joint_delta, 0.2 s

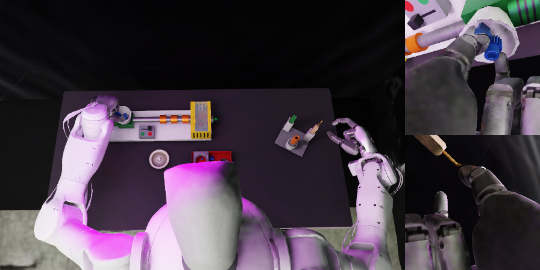R joints -8 -48 110 79 -84 16 23, 433 -470 178, 52 72 -45, -82 58 -2, 29, tips -50 -74 200, -47 -111 199, -28 -77 98, -6 -78 91, 12 -85 82. L joints 43 -51 58 86 -121 40 -16, 537 330 127, 3 -4 -100, 95 32 2, 16, tips -44 84 193, -44 109 194, -26 79 99, -6 81 93, 13 86 83. Camera 22 17 1262, 35 -1 -94, -3 -100 0

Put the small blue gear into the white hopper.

R500500500500500500500501t500500500i500500500l500500500 L529509478472492494512484t500500500m500500500r500500500l500500500
